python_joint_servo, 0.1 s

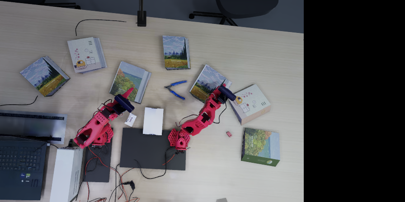R joints 39 18 24 -4 5, 246 -395 50, 60 -50 -62, -52 35 -78, 31. L joints 39 -58 55 51 9, 150 69 114, 52 -40 -75, -65 39 -66, 69. Camera -3 -5 945, 17 -4 -98, 6 -100 5
right.servo_j([0.674, 0.305, 0.424, -0.065, 0.088])
right.gripper.move(0.031)
left.servo_j([0.688, -1.007, 0.957, 0.891, 0.156])
left.gripper.move(0.069)

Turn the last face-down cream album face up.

right.servo_j([0.825, 0.298, 0.595, -0.244, 0.119])
right.gripper.move(0.037)
